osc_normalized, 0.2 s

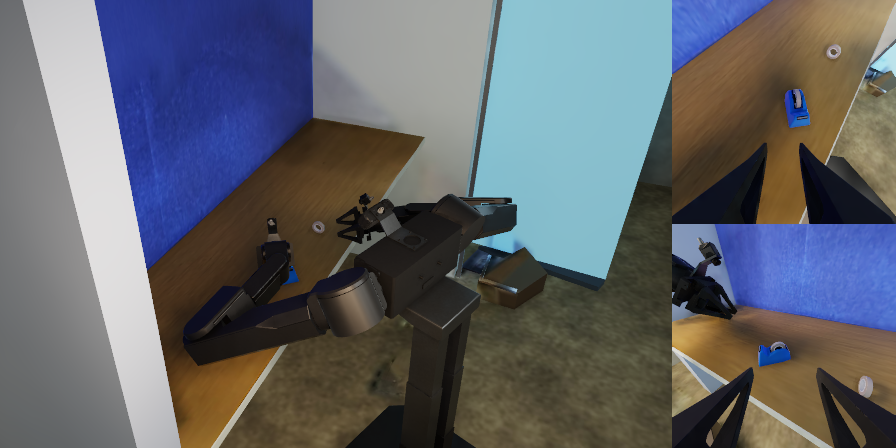R 531 -230 151, 69 71 -14, 72 -70 1, 71. L 562 21 149, 57 -44 -70, -61 -79 0, 37. Base. Camera -516 924 1230, 56 -61 -56, -73 -68 0

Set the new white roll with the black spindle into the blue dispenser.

done
